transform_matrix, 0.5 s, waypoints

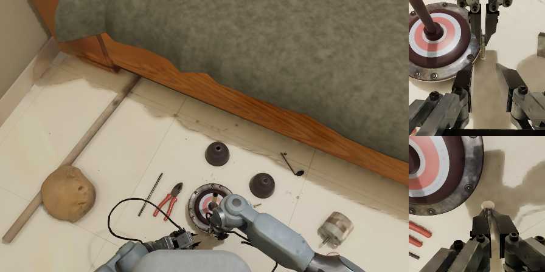R 257 -58 116, -9 19 -98, -91 -41 0, 7. L 232 -7 151, 29 -63 -72, -91 -42 0, 24. Camera 61 -7 1445, 40 -2 -91, 0 -100 2
right matrix: 0.405 -0.910 -0.086 0.257 -0.890 -0.414 0.191 -0.058 -0.209 0.000 -0.978 0.116; gripper: 0.007
left matrix: 0.301 -0.907 0.294 0.232 -0.651 -0.421 -0.631 -0.007 0.697 -0.002 -0.717 0.151; gripper: 0.024

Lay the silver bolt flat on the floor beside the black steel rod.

right matrix: 0.405 -0.910 -0.086 0.257 -0.890 -0.414 0.191 -0.058 -0.209 -0.001 -0.978 0.116; gripper: 0.000
left matrix: 0.302 -0.907 0.293 0.247 -0.650 -0.420 -0.633 -0.039 0.698 0.001 -0.717 0.114
